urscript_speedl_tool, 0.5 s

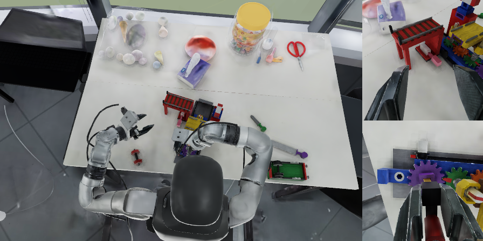R 45 900 271, -27 96 9, 23 -2 97, 17. L -110 835 348, 73 38 56, 61 0 -79, 45. Camera 993, 2 92 39, 100 -2 0

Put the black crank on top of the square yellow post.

speedl(in_tool([-0.008, -0.001, 0.013, 0.01, -0.02, -0.02]), a=5) # right
rq_move(254) # right
speedl(in_tool([0.000, 0.000, 0.000, 0.00, 0.00, 0.00]), a=5) # left
rq_move(118) # left
